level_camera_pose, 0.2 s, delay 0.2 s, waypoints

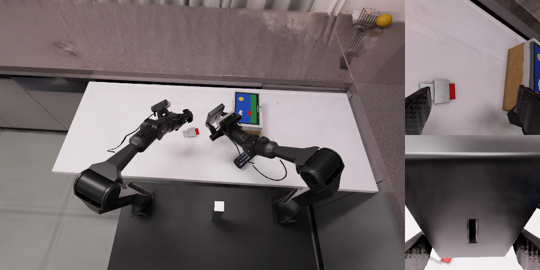R 53 770 502, -60 32 74, 77 -4 64, 76. L -84 759 498, 35 67 65, 84 -54 11, 81. Camera 947, 0 88 48, 100 0 0
R513692375440532574577496564076 L479690375535567565584446511081

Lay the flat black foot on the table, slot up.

R513698372443550565582539542035 L478705381545550574589473464080
